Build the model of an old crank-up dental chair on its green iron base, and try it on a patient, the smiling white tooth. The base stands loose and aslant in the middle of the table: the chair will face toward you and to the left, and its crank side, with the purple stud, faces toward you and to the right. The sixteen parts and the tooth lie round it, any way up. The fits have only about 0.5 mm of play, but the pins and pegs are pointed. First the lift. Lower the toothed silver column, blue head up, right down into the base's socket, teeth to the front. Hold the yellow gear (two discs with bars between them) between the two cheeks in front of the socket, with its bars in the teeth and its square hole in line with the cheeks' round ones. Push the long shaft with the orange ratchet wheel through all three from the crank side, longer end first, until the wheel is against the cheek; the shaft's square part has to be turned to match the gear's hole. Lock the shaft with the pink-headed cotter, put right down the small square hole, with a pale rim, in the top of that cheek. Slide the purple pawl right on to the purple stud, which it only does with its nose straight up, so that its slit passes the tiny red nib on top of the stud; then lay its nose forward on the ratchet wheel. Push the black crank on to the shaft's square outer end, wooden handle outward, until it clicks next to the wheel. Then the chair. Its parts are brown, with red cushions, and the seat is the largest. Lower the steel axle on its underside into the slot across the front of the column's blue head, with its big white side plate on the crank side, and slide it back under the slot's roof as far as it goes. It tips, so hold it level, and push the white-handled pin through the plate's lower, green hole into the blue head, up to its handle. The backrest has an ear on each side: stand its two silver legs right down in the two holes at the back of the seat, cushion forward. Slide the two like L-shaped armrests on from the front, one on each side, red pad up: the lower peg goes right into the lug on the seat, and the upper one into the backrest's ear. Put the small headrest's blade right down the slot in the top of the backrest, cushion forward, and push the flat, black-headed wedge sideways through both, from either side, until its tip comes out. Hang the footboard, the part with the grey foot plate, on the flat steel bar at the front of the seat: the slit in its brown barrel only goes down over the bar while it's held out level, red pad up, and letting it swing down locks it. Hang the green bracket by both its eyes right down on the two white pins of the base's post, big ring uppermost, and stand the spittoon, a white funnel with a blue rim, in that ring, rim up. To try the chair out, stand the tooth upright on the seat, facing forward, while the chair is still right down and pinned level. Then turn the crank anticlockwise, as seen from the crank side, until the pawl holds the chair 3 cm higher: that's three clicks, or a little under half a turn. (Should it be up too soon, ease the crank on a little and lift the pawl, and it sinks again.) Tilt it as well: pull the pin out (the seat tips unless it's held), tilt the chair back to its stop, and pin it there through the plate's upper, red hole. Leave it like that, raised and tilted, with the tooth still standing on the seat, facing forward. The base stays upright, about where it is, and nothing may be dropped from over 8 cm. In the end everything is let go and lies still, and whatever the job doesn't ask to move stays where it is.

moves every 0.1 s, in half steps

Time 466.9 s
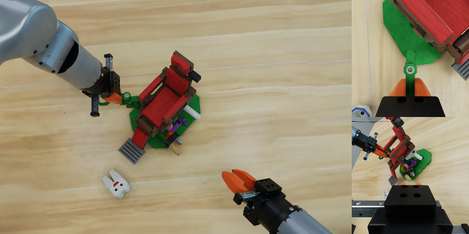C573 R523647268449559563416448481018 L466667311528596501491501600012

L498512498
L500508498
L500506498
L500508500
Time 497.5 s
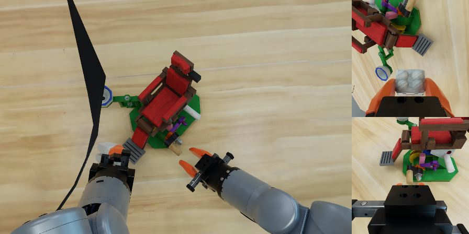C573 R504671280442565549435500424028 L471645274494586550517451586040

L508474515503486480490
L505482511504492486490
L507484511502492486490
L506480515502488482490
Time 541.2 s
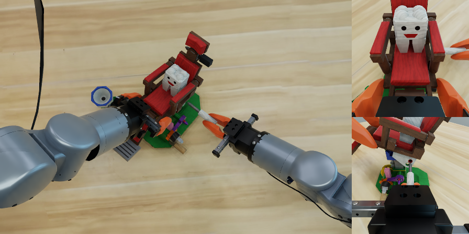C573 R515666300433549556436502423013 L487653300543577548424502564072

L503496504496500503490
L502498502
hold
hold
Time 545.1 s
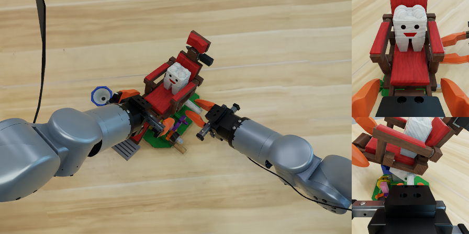C573 R507666307434550556436502423026 L487653300542578547423502564085

R520492484 L489482489
R518490486 L489480489
R518490486 L489480489
R518490484 L489480489
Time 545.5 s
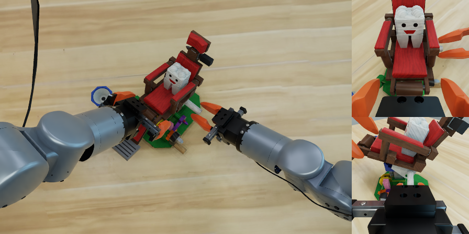C573 R510663304434550556436502423027 L485650298542578547424502564085

R518490484 L489478489
R516492488 L491482491
R514494488 L491482493
R516494488 L491484493
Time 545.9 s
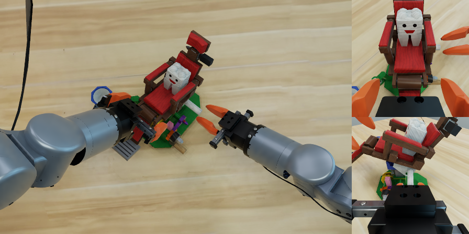C573 R513661302434550556436502423027 L484646296542578547424502564085

R514494488 L491484493
R511494489 L493486493
R511496489 L493486493
R511496491 L493488493
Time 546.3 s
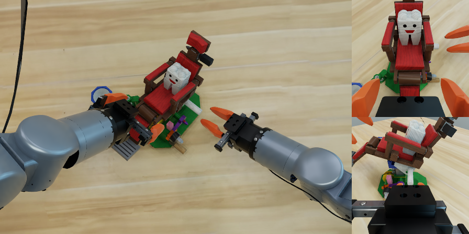C573 R515660300434550556436502423027 L483644295542578547424502564085

R511496491 L493490493
R509496491 L495490495
R509498493 L495490495
R507500495 L496494498
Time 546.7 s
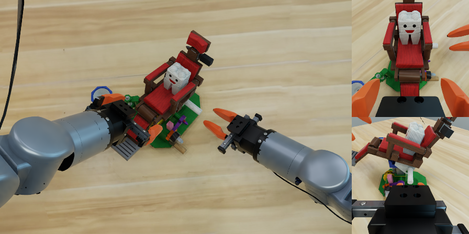C573 R516659299434550556436502423027 L482642294542578547424502564085

R507500493 L495494495
R509500493 L495492495
R509498493 L493490495
R509498491 L495490495
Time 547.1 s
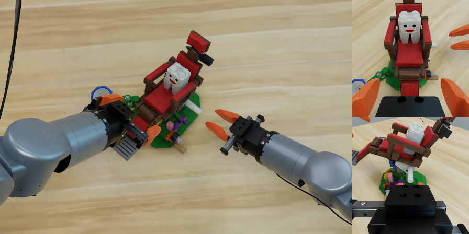C573 R517658298434550556436502423027 L481641293542578547424502564085

R509498491 L495490495
R509498491 L495492495
R509498493 L493492495
R509498493 L495492495
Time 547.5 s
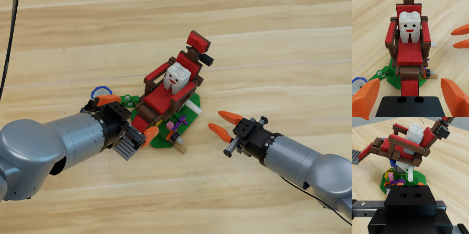C573 R519657297434550556436502423027 L481640292542578547424502564085

R507500495 L496494498
R504502497 L496496498
R502504498 L496498498
R502502498
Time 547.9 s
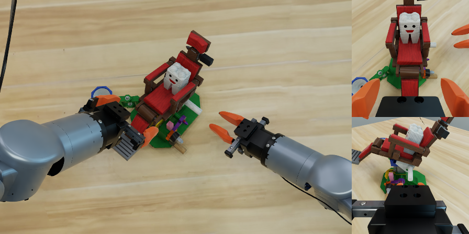C573 R519657297434550556436502423027 L480639292542577547424502564085

R502502498
hold
hold
hold
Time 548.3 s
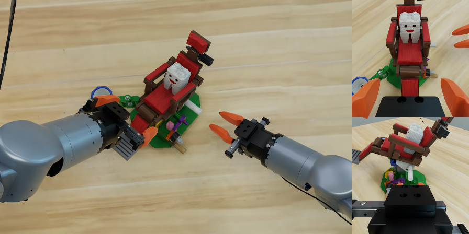C573 R519657297434550556436502423027 L480639292542578547424502564085

hold
hold
hold
hold
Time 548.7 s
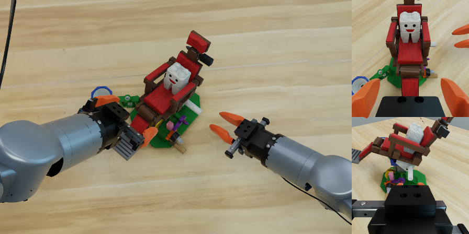C573 R519657296434550556436502423027 L480639292542578547423502564085

hold
hold
hold
hold
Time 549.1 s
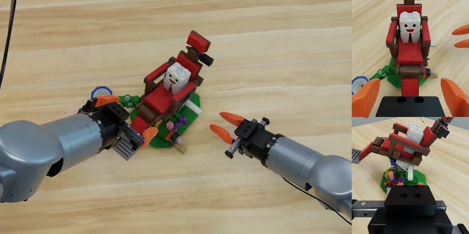C573 R519657296434550556436502423027 L480639292542578547423502564085

done
